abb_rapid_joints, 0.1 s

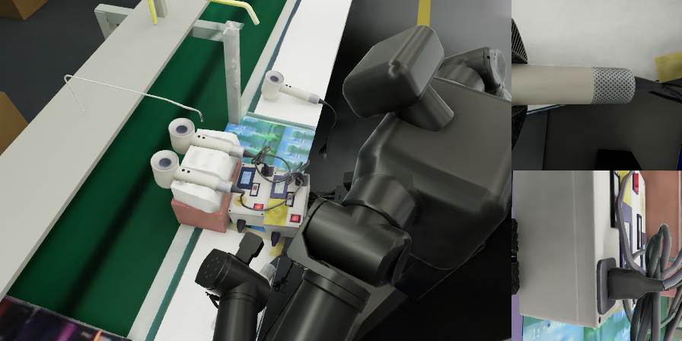R joints 39 -24 26 -97 -4 -16 -11, 234 -111 21, 83 33 -45, 38 -93 1, 0. L joints 11 72 -34 -136 -3 53 -50, 175 261 57, -13 -21 -97, -98 -11 15, 39. Camera -14 481 1074, 35 -46 -81, -80 -60 -1
T_ROB_R: MoveAbsJ [38.9,-23.5,25.8,-96.6,-3.7,-16.5,-10.7], vmax, fine, tool0;
T_ROB_R: g_MoveTo 0.0;
T_ROB_L: MoveAbsJ [11.4,71.5,-33.6,-135.8,-3.1,52.8,-49.5], vmax, fine, tool0;
T_ROB_L: g_MoveTo 39.3;

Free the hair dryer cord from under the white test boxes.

T_ROB_R: MoveAbsJ [38.6,-23.4,25.8,-97.4,-3.8,-17.4,-10.5], vmax, fine, tool0;
T_ROB_L: MoveAbsJ [13.8,76.1,-36.9,-138.3,-10.5,45.8,-45.8], vmax, fine, tool0;
T_ROB_L: g_MoveTo 0.0;
